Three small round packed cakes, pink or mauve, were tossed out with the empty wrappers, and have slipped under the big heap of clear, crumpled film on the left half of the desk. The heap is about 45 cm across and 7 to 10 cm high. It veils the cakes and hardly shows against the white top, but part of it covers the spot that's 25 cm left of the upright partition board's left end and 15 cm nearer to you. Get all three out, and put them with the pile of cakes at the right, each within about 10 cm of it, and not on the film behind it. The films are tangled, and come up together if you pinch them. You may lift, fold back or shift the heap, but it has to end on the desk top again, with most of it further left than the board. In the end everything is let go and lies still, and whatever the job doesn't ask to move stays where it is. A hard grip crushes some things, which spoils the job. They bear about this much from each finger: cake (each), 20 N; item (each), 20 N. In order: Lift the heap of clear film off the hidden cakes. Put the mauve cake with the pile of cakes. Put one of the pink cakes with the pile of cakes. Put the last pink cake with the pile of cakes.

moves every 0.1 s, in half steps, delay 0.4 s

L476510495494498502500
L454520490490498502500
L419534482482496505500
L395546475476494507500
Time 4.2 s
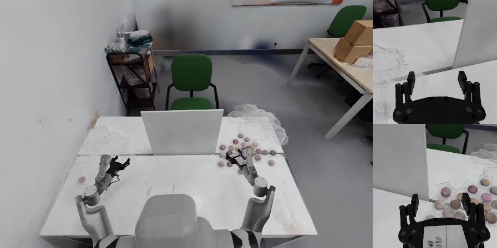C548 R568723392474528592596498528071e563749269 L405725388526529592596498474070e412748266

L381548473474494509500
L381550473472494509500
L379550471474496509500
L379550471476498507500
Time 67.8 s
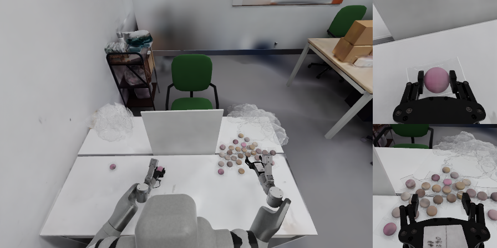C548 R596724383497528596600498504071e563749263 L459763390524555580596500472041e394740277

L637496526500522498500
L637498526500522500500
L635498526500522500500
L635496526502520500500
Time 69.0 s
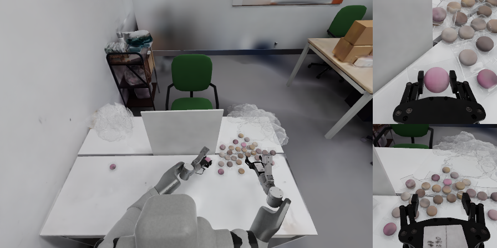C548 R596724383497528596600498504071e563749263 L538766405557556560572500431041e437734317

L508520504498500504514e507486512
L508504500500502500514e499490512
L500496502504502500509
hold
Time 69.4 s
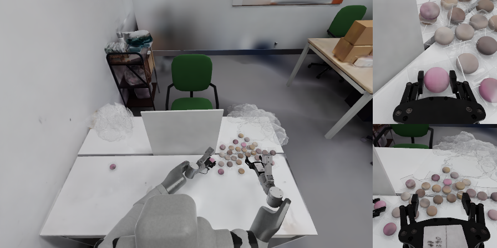C548 R596724383497528596600498504071e563749263 L544774408558558558571500429041e444731320

hold
hold
hold
hold
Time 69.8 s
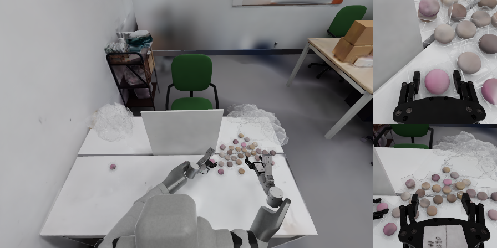C548 R596724383497528596600498504071e563749263 L544776408558558558571500429054e445729321

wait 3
L498470496
L492440492502500498500
L454430492504492496500
L415442488502486496500
L383472485500482498505
L369490484500480498505e408534452
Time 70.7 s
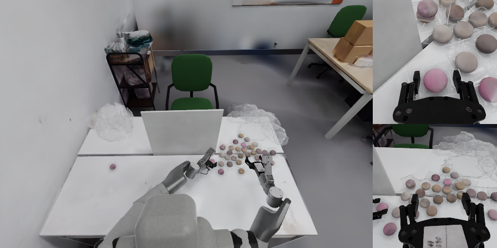C548 R596724383497528596600498504071e563749263 L544772407558558557570500429054e442730320

L361502482500478500506
L361502484500478500500
L363502484500478498500
L359502484500478500500
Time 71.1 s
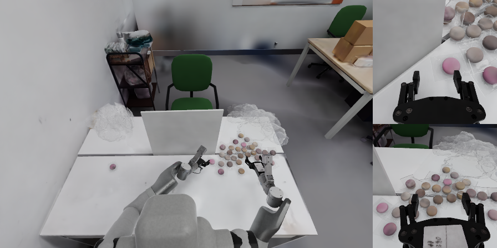C548 R596724383497528596600498504071e563749263 L526762405553556564577500436056e429735315

L359502484500476500505
L359502486500476500505e447510424
L361504488500474500505e457508424
L359508488498472500500
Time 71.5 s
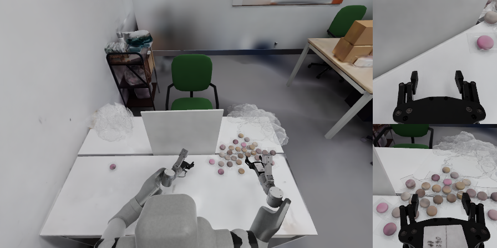C548 R596724383497528596600498504071e563749263 L498762401543555572586500449060e412740303

L360506492498472500500
L358506494500472502500
L358506496500470502500
L358508496500470500500e481496443
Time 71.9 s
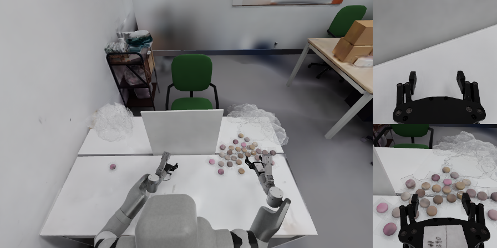C548 R596724383497528596600498504071e563749263 L470762399529555578594500465066e401741288

L358508498500470500500e492498448
L358510498498468500500
L356510502498466500500
L356510504498464500500
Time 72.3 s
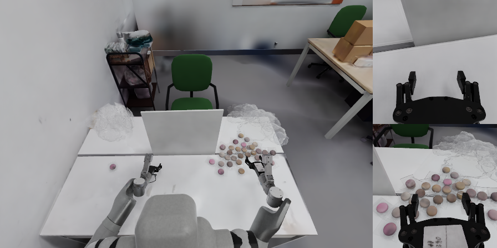C548 R596724383497528596600498504071e563749263 L442763398513555583599500485067e393739277

L356512502498464500500
L358510504500466500500
L360510504500466502500e512508501
L360510502498466502500e517512511
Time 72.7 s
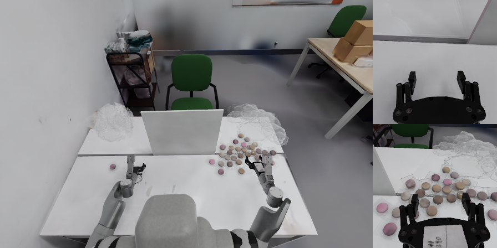C548 R596724383497528596600498504071e563749263 L413765398494555583600500508067e391739270

L390508503498472498500
L410502504500478500500
L448500502500486500500
L470500501500492500500
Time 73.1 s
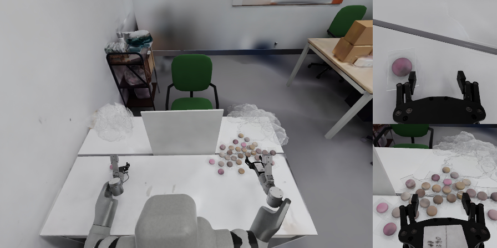C548 R596724383497528596600498504071e563749263 L385767399474556579595501531067e392739269

L488498503
L494498502
hold
hold
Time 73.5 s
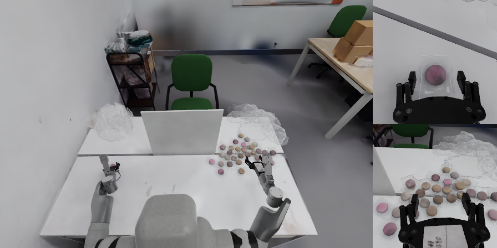C548 R596724383497528596600498504071e563749263 L370768399463556574590501544067e393740271

hold
L498504504
L496508506498500498500
L498510506
L498510506
L498512506498500498500
